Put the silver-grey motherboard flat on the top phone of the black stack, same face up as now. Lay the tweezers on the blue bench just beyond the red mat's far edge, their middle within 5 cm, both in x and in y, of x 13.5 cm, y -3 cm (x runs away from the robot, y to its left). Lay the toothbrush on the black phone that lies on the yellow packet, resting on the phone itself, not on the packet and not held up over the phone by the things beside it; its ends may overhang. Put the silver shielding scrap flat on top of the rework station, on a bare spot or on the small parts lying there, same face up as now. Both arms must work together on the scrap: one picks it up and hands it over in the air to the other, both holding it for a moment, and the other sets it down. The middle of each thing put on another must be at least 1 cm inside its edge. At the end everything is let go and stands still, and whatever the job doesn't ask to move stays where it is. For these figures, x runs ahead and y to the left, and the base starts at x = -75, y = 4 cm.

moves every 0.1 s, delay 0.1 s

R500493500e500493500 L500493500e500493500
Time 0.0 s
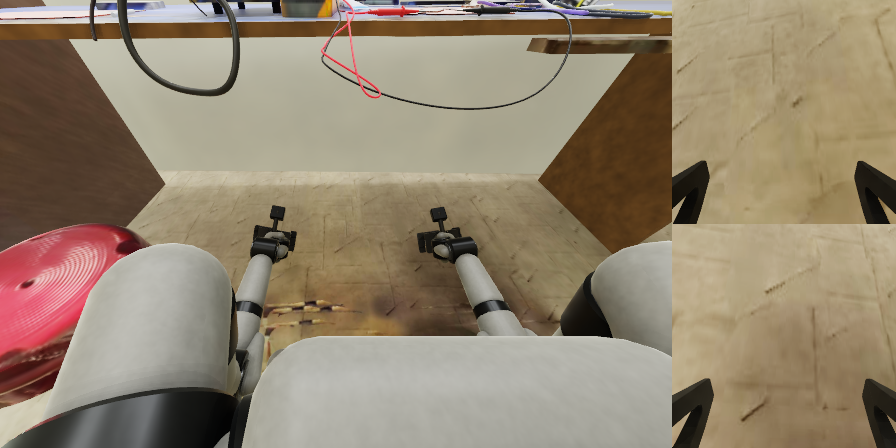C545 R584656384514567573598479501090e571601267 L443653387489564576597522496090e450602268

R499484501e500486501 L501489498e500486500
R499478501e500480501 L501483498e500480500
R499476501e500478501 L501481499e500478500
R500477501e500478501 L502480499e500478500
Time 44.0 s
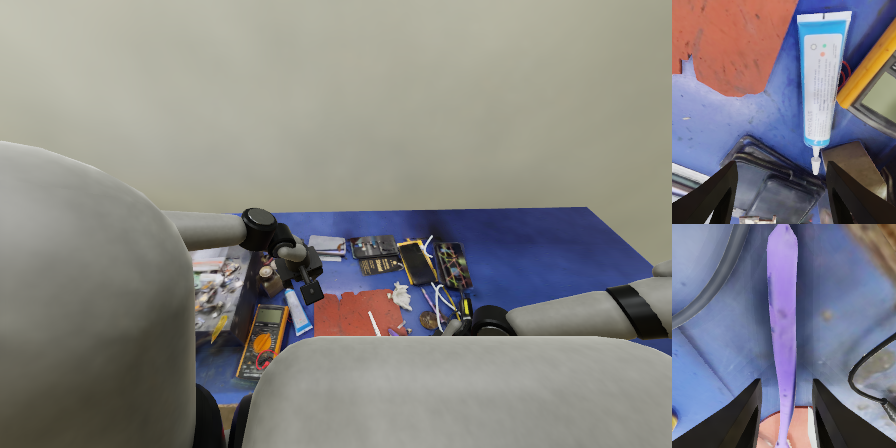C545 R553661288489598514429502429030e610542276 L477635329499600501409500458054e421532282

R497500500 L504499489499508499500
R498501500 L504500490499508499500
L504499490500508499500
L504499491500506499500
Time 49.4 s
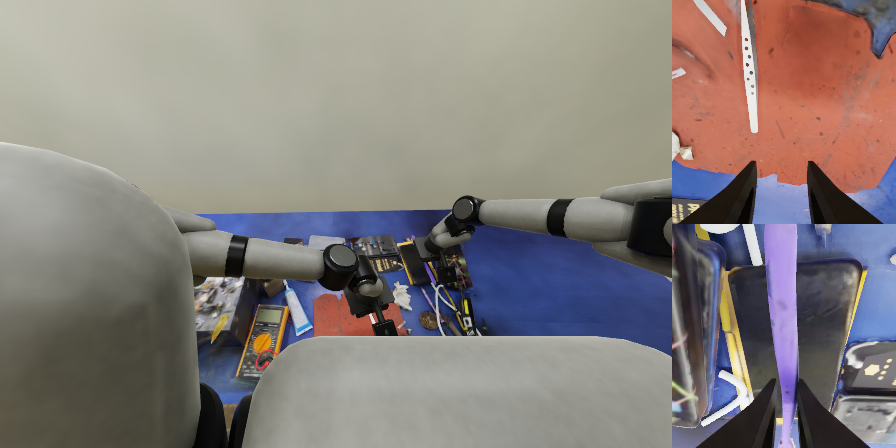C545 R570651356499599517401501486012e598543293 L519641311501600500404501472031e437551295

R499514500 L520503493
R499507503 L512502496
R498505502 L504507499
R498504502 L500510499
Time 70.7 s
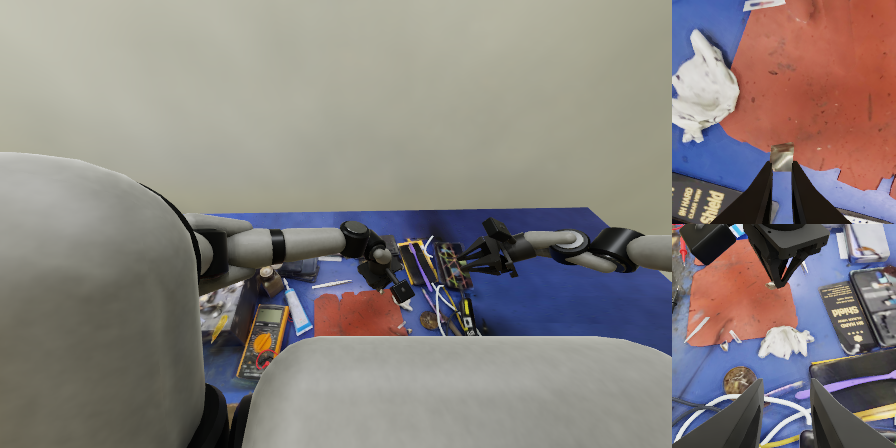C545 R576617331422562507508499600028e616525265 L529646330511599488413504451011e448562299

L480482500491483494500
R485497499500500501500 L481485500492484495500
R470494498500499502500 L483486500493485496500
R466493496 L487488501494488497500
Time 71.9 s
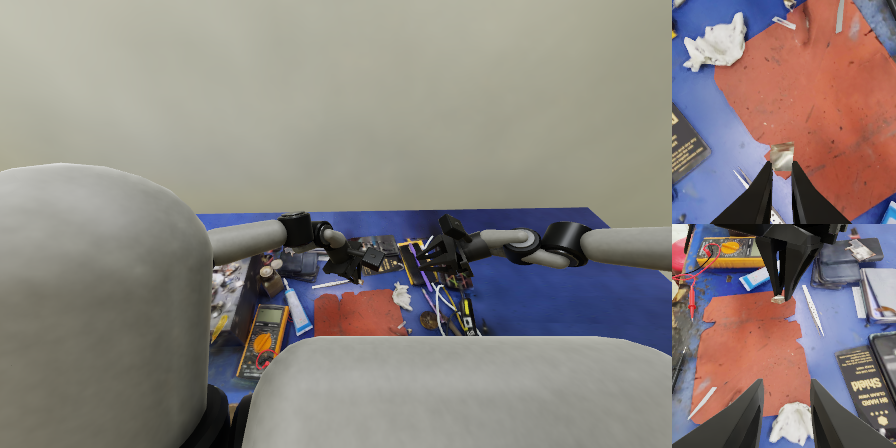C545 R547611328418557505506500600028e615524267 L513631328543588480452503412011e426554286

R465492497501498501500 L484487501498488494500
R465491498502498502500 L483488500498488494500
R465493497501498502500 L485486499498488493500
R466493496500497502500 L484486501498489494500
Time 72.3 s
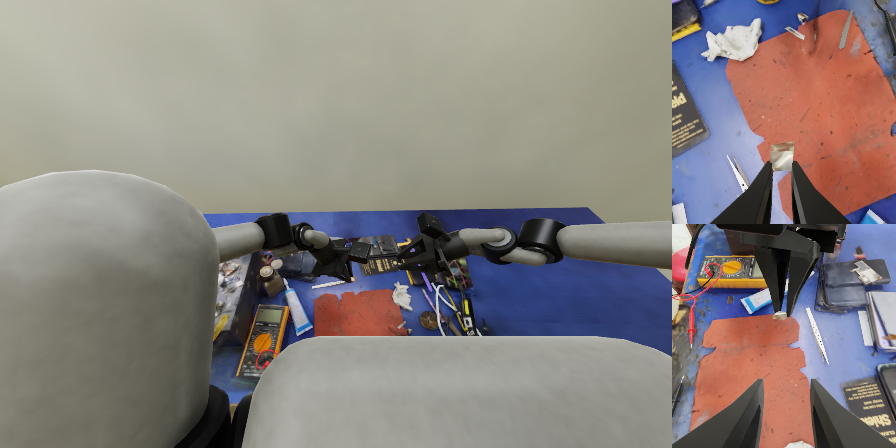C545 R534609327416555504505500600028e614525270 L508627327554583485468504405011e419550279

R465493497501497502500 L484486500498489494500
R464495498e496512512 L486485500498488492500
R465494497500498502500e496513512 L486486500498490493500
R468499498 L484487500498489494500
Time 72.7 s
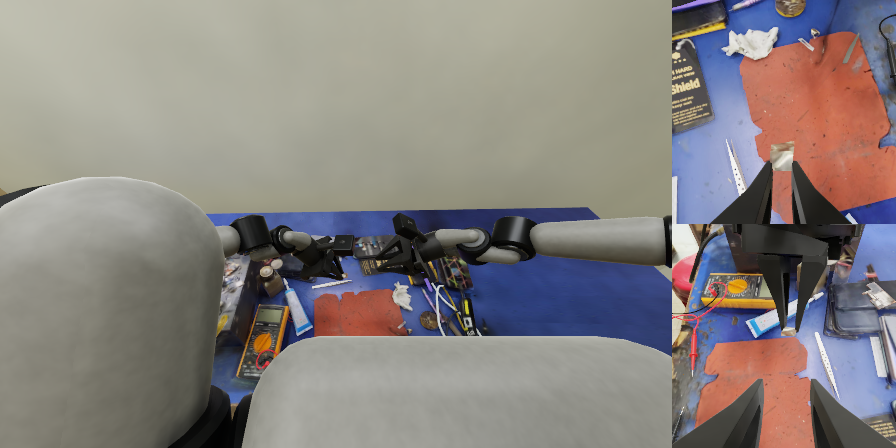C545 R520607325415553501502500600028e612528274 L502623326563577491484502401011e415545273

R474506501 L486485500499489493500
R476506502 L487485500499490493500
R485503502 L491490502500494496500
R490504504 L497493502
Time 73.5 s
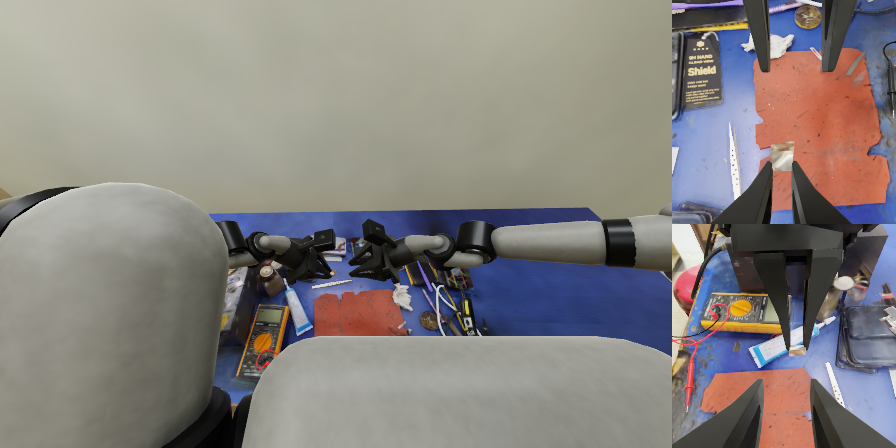C545 R506610324414551499500501600028e608535281 L496619325570571500499500400011e411538267

R494504505 L501496502
R495504504 L501497501
R495504504 L501497501
R497503505
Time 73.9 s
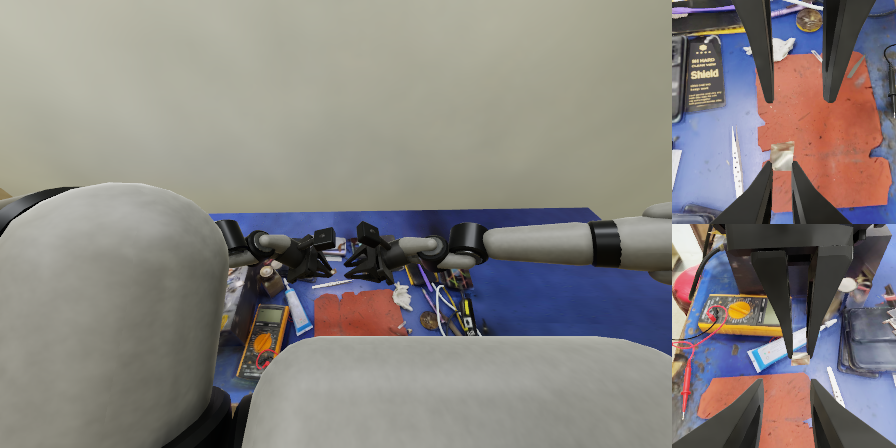C545 R504612324414551499500501600028e607537283 L497618326571571500499500400011e411538267

R499502505
R501500506
R502500505
R502500505
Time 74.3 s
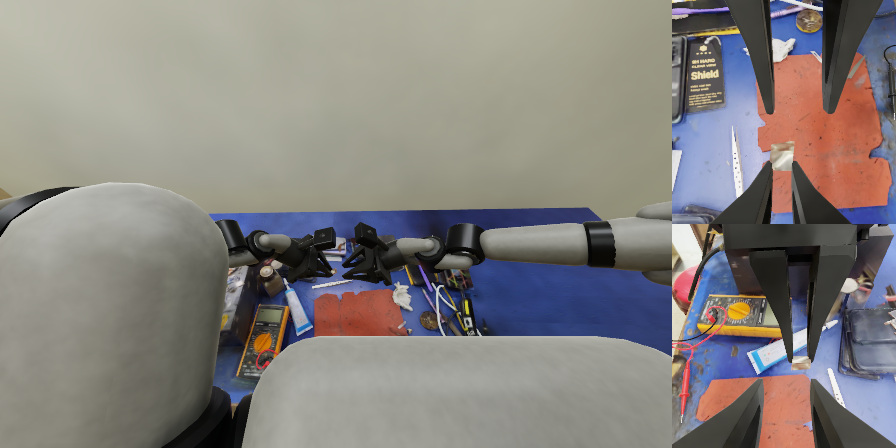C545 R503612324414551499500501600028e607538284 L497618326571571500499501400011e411538267

R501500503
R501500502
hold
hold
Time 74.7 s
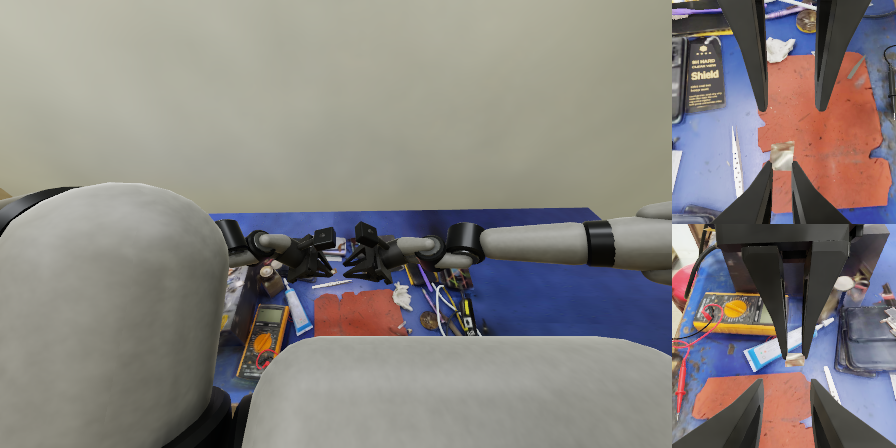C545 R504613325415552500501501600028e606538284 L497618326571571500499501400011e411538267

hold
R495501501
R491503502
R489503501
R493502500
R495502501
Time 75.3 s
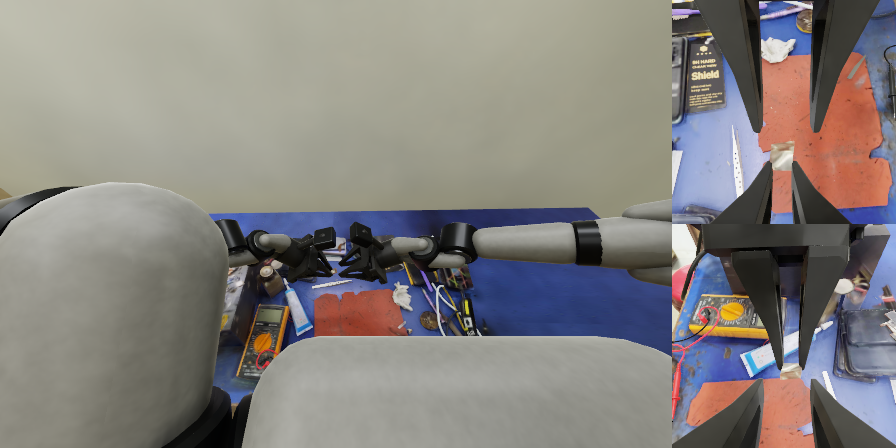C545 R501614325414552500500500600028e605540285 L497618326571571500499501400011e411538267

R495502501
R493503500
R492502500
R494502501
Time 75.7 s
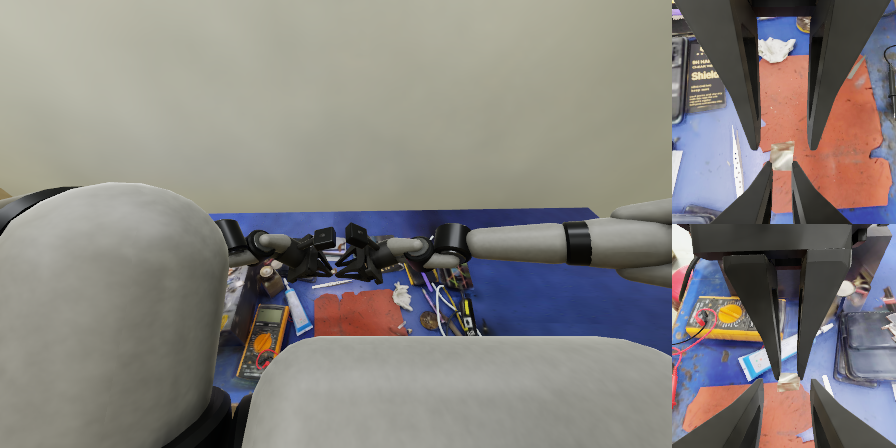C545 R499615326415552500501500600028e604541287 L497618326571571500499501400011e411538267

R497500500
hold
hold
hold
R501500499500500500480
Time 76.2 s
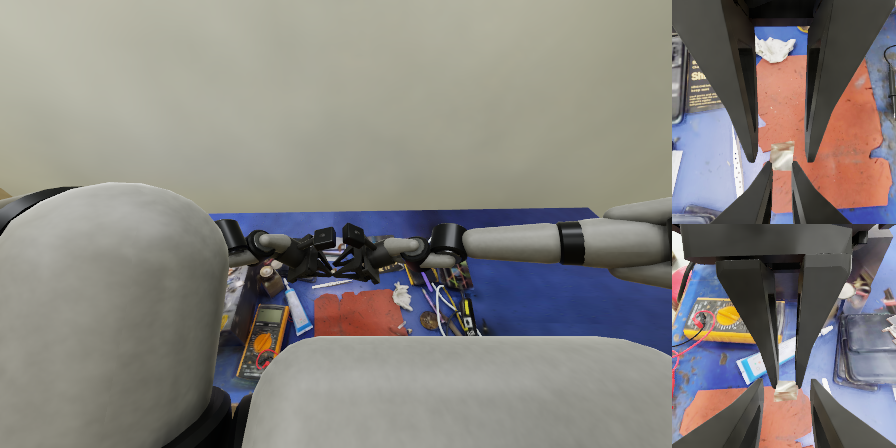C545 R497615326414552500500500600028e603542287 L497618326571571500499501400011e411538267

R500500499500500500480
R500500499500500500490
hold
hold
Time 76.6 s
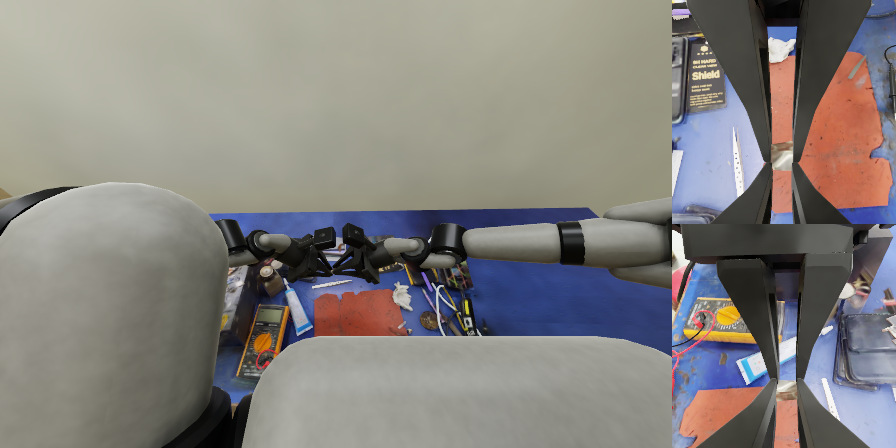C545 R497615326415552500500500600012e603542287 L497618326571571500499501400011e411538267

hold
R500500499500500500505
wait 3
L500500500500500500517
L500500500500500500517
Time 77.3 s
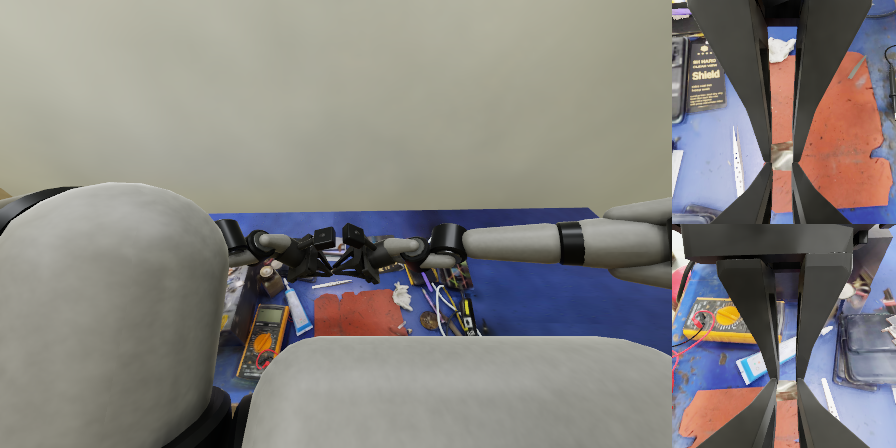C545 R497615326415552501501500600012e603542287 L497618326571571500499501400013e411538267

L500500500500500500512
hold
hold
hold
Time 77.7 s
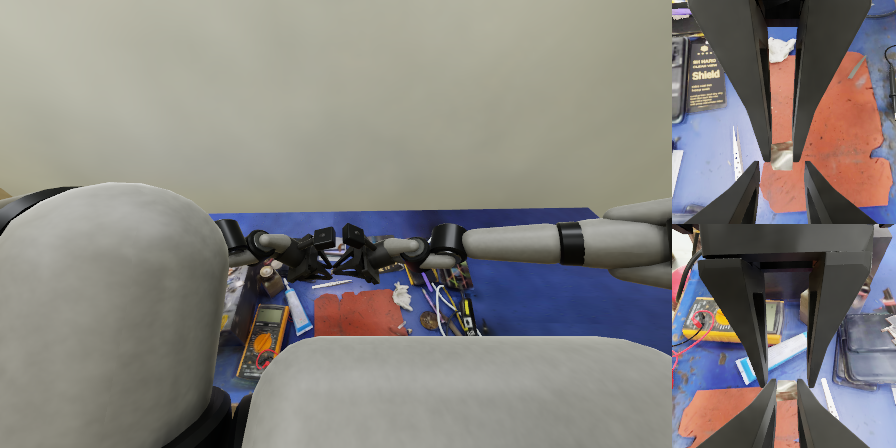C545 R497615326415552501501500600012e603542287 L497618326571571500499501400027e411538267

hold
L494494500
L488488500
L478479500
L473473501
L470471501
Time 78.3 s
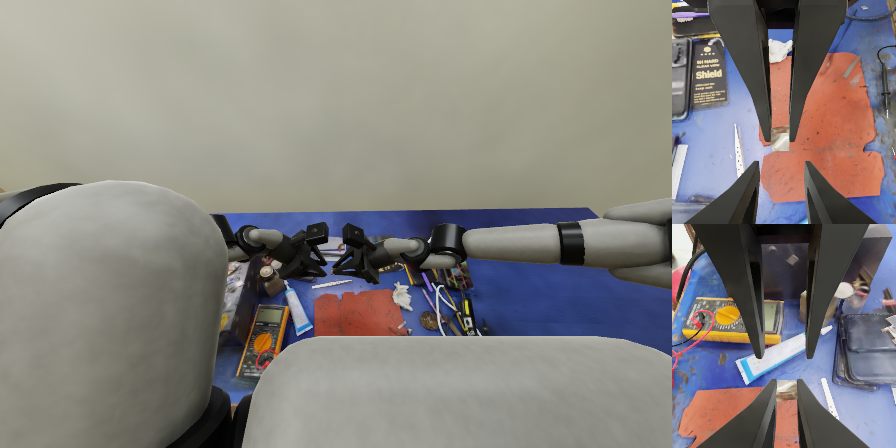C545 R497615326415552501501500600012e603542287 L492613326571570500499500400027e411532265

L470472501
L479481500
R486499506500502502500 L481485499
R472498512501504503500 L481485497
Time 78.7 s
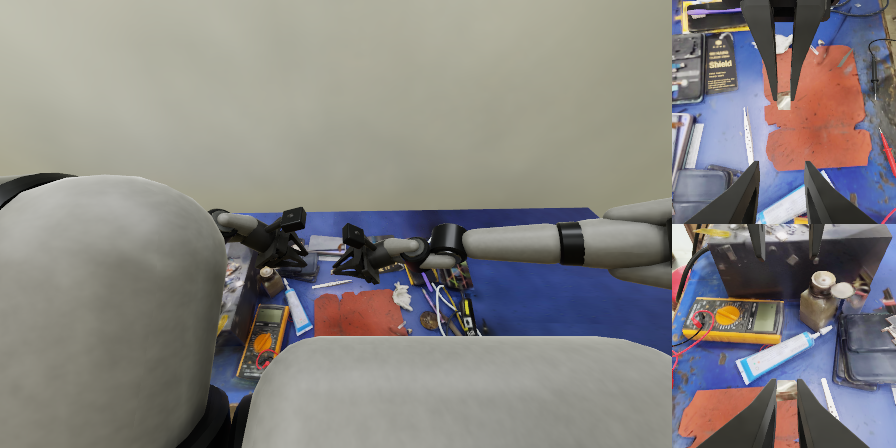C545 R497615327414552501501500600012e603543288 L482604326571570500499501400027e410521259

R462498514501506504500 L475484497
R474498509500504503500 L483489498
R476500509499504503500 L481493497499497502500
R471500514500505503500 L478493494499495501500
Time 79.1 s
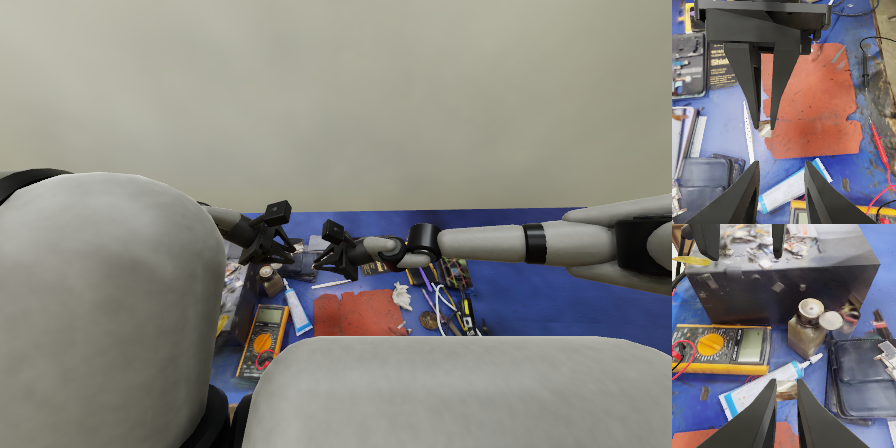C545 R485614330412548506506498600012e597549293 L476599325571570500499501400027e411515255

R467501517500507503500 L472491493500494501500
R473497507500504504500 L480494495500495501500
R474498508500504504500e484520504 L480496495500495501500
R471499514500506503500 L478497493500494501500
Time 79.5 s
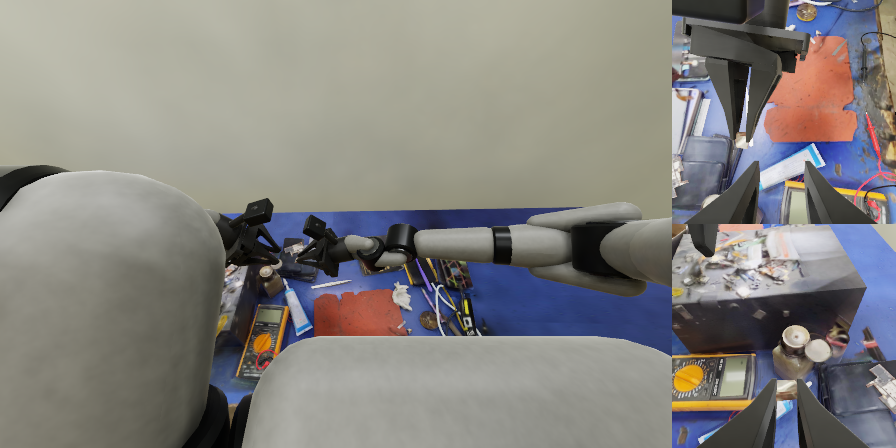C545 R474614335411544511512498599012e590556296 L469596323570571504505501400027e413510251

R467502517500507503500 L471498491499492501500
R473498506500503503500 L479498496500494501500
R475498509501503503500 L480498495500495501500
R471499514501505503500 L478498492500494501500
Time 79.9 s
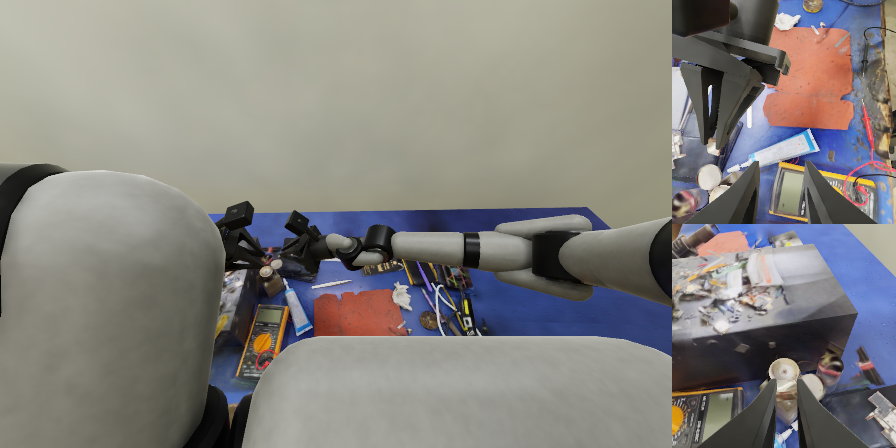C545 R463614339410540517518499598012e581563298 L461595320570571508512500401027e414505247

R467502518501507503500 L471499490500492502500
R473496507501504503500 L479498495500494502500
R474496508501504503500 L481497495500495501500
R470498513501505503500 L477497493500494500500
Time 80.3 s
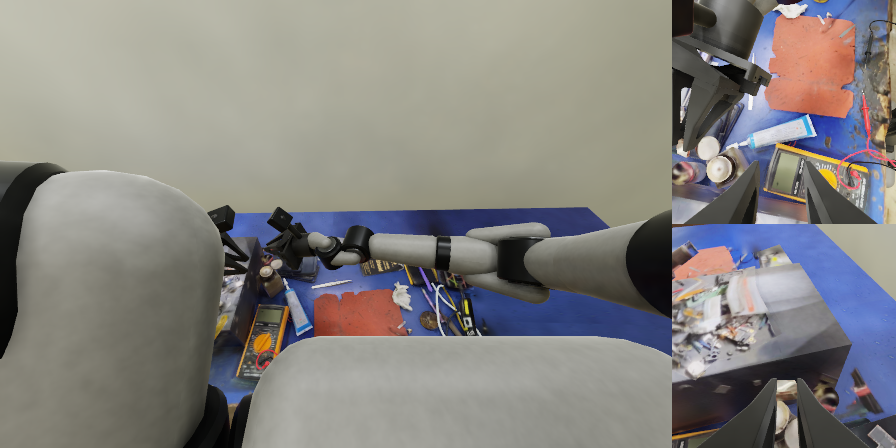C545 R453613344410536523525499597012e572569300 L454595317568572513519500402027e416502244

R467503517500507503500e465520497 L471499489500492501500
R473497507500504504500e476515497 L479499493500494502500
R474501507500503503500 L479497493500494501500
R472508511501504502500 L472496491500493501500
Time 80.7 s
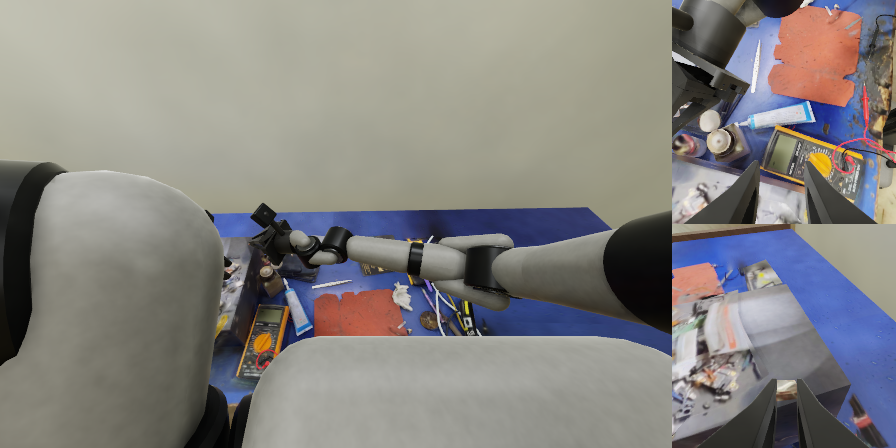C545 R442613348410533529531499595012e561574299 L446595314567573518526500403027e418499241

R477511512500504501500 L471498490500493502500
R477508506500502502500 L471498490500493502500
R479508507 L474497490500493500500
R484513507500502501500 L473498489499493501500
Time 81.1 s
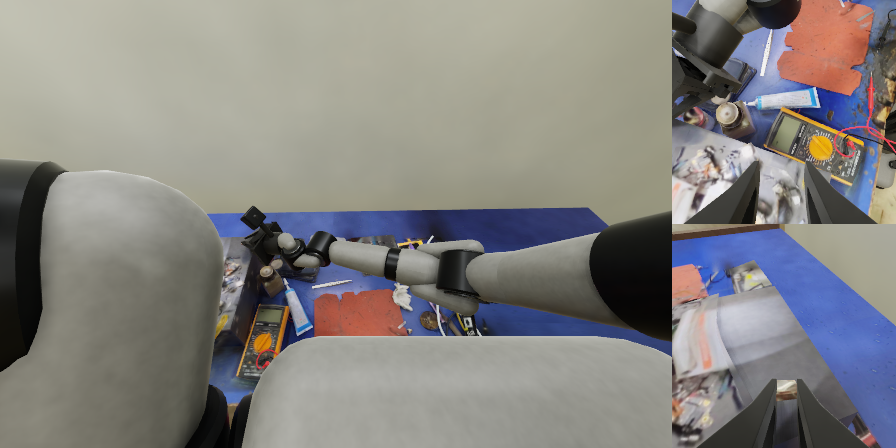C545 R434619353412532534535498593012e551576299 L436594311564573524534501406027e420497239

R490508502 L483499492499496501500
R495502500 L488498494500497500500
R498500501 L488498494500496500500
R500503502 L486499493499496501500
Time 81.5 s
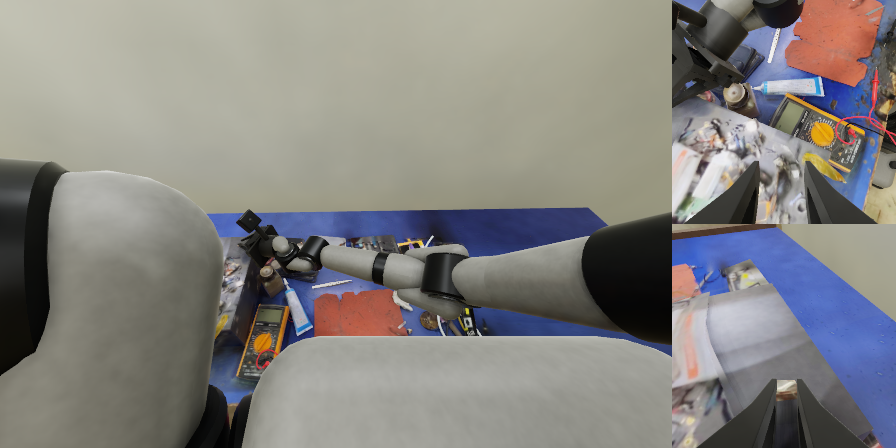C545 R431622354412532535537499593012e546577298 L430594309562573528540501408027e421496238

R500504501 L488499494499497501500
R499502501 L490499495500498500500
R499501500 L490499495500498500500
R500502501 L490499495500497500500
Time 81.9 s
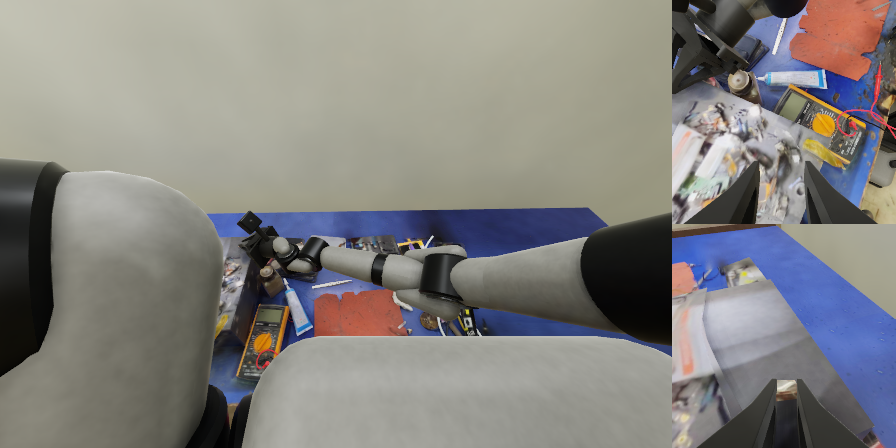C545 R431623354412532535537499593012e545577298 L426594307560574530543501410027e421495237

R500502501 L491499495
R500502501 L492499495
L495499497
L498499498
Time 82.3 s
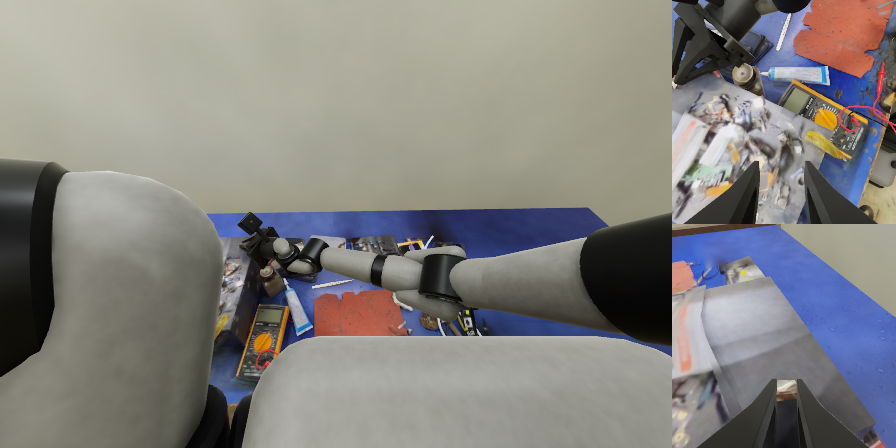C545 R431624354412532535537499593012e545578297 L423593306560574531545502411027e421495237

L499500498
L499500498
L499500498
hold
hold
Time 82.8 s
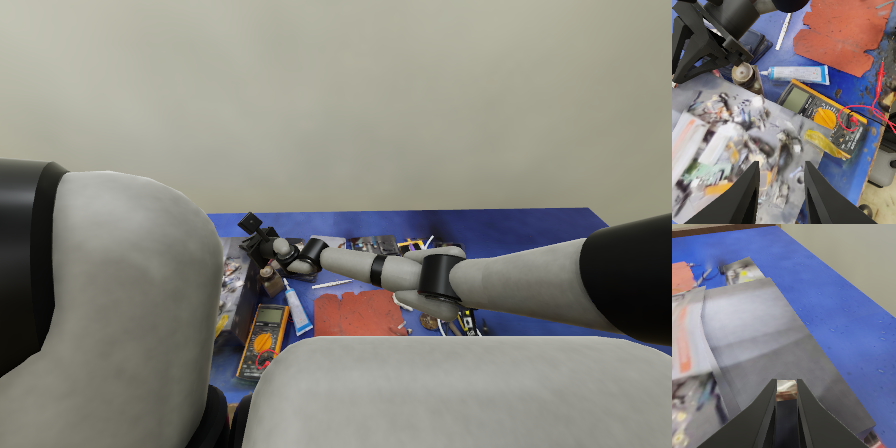C545 R431624354412532535537499593012e544578297 L423593306560574531545501411027e421495237

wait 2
R500499500500500500519
R500499500500500500519
R500499500500500500513
hold
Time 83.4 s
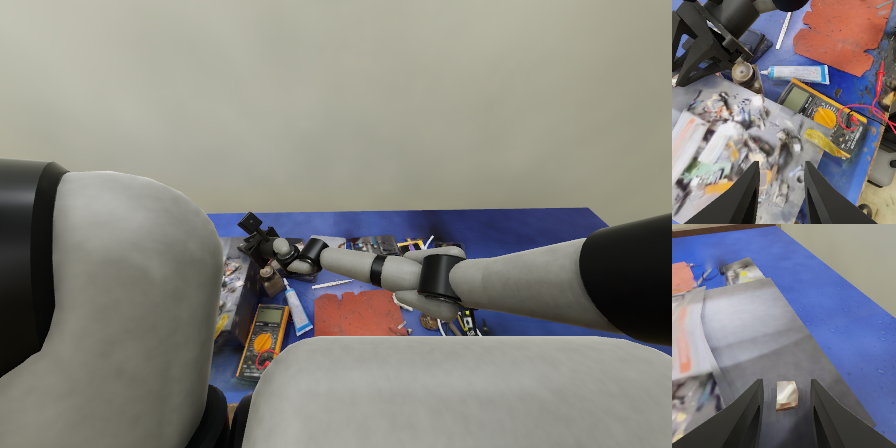C545 R431624354412532535537499593029e545578297 L423593306560574531545501411027e421495237

hold
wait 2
R508493497
R515486494
R524474491
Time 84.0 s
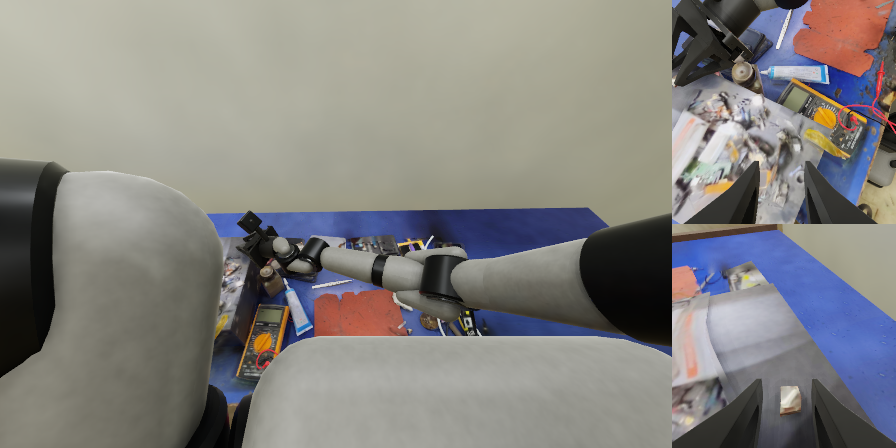C545 R431621354411530535536500593029e547577297 L423593306560574531545501411027e421495237

R532472490
R534468490
R533467490
R521482493
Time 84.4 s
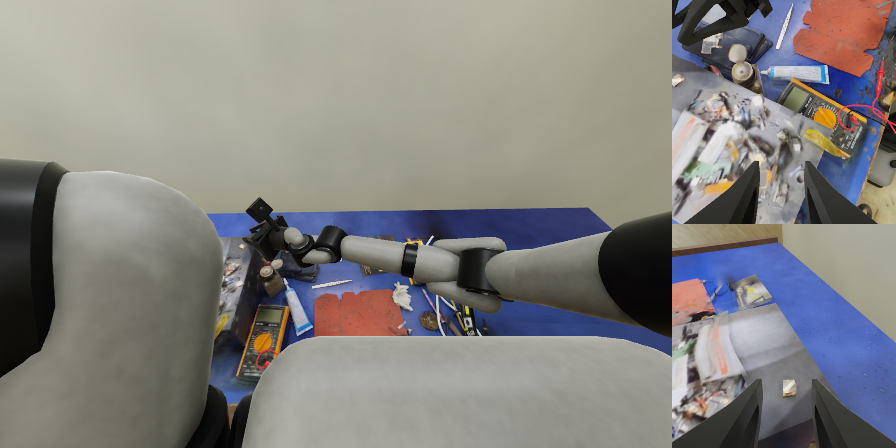C545 R442607350411529535537500593029e561575299 L423593306560574531545501411027e421495237

R510497497e510500498
R504505499e502504497
R500503496
hold
